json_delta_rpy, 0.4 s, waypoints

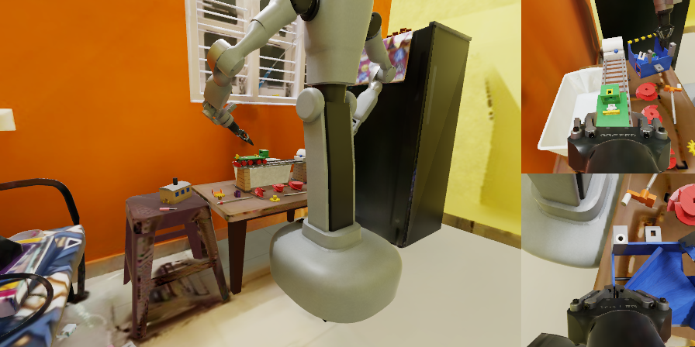R 125 -296 74, -6 22 -97, 96 27 0, 4. L 377 192 281, 10 -76 -64, -99 1 -16, 59. Camera -814 885 450, 81 -53 -25, -54 -84 1

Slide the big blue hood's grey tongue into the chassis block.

{"right": {"position": {"x": 12.8, "y": -11.6, "z": 149.1}, "rotation": {"roll": -4.8, "pitch": 4.7, "yaw": -0.4}, "grip": 0.00}, "left": {"position": {"x": -0.5, "y": 0.6, "z": 0.2}, "rotation": {"roll": 0.1, "pitch": 0.0, "yaw": 0.0}, "grip": 0.59}}
